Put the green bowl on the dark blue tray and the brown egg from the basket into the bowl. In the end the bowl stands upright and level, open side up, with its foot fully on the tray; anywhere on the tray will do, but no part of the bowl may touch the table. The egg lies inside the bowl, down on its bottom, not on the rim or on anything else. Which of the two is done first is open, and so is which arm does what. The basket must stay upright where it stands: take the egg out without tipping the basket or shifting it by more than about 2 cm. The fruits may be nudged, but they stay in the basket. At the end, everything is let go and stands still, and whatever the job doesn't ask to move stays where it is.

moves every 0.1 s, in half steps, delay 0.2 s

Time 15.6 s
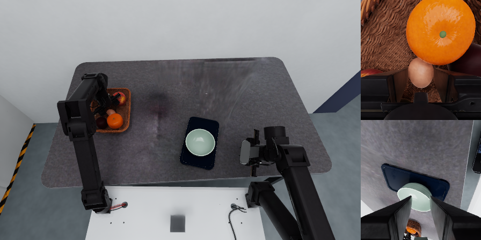C559 R566684320467587536487534407029 L415715384501600497436498423041

L504404496
L549420476498502498500
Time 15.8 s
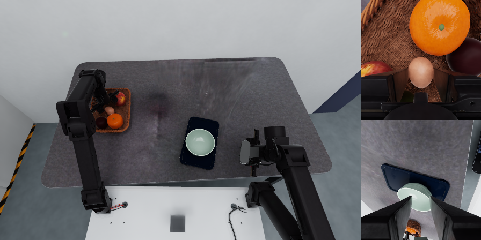C559 R566684320467587536487534407029 L413707386501600498437499423041

L588442460498502496500
L621468452
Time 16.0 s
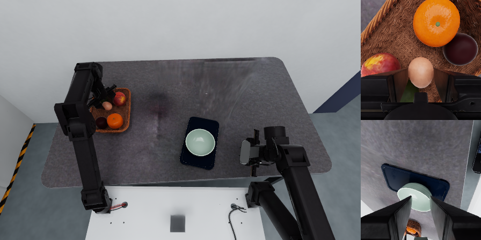C559 R566684320467587536487534407029 L414700385501600499436500423041

L629484452504500494500
L626494454504498494500
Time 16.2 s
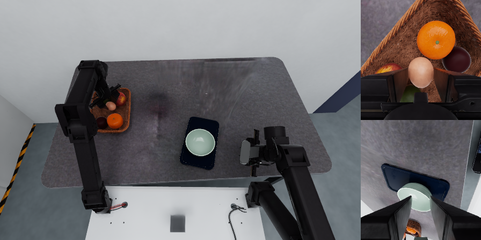C559 R566684320467587536487534407029 L426695379502600496435498424041

L626494460506496494500
L628494458506496496500
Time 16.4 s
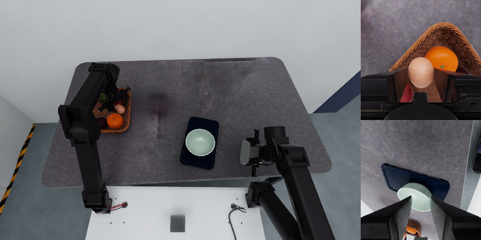C559 R566684320467587536487534407029 L436695375503600496434499425041

L628494454506496496500
L628494454504496494500
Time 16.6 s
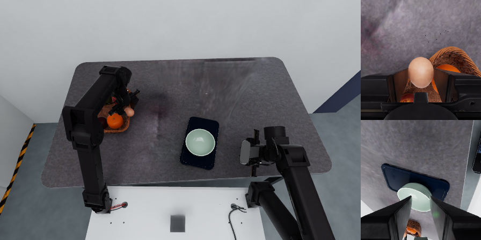C559 R566684320467587536487534407029 L447695371504600497434500425041

L626494456504496494500
L626494454504496496500
